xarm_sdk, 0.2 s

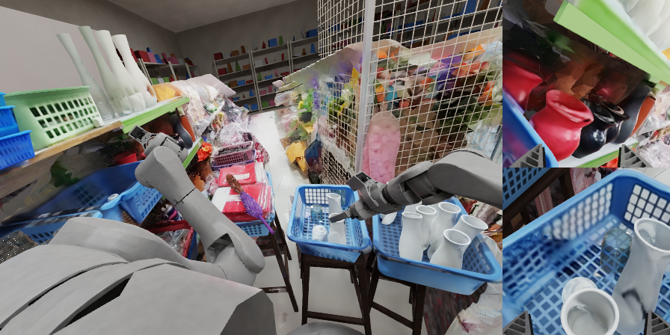R 466 24 899, 42 49 -76, 75 -66 0, 91. L 356 704 1262, 55 81 -18, 75 -40 52, 59. Base. Head 25 30. Camera -131 42 1454, 78 42 -46, 37 -91 -21
right.set_servo_cartesian([466.2, 24.4, 898.8, -179.7, -40.2, 48.4])
right.set_gripper_position(645)
left.set_servo_cartesian([355.7, 703.9, 1261.9, 108.7, -56.9, 129.9])
left.set_gripper_position(416)
base.move(0.0, 0.0, 0.0)
head.move(25.1, 30.5)

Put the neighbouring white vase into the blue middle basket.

right.set_servo_cartesian([454.7, 11.0, 918.2, -179.7, -40.2, 48.5])
right.set_gripper_position(651)
left.set_servo_cartesian([355.5, 704.2, 1261.7, 108.7, -56.9, 129.9])
left.set_gripper_position(422)
head.move(25.1, 30.3)
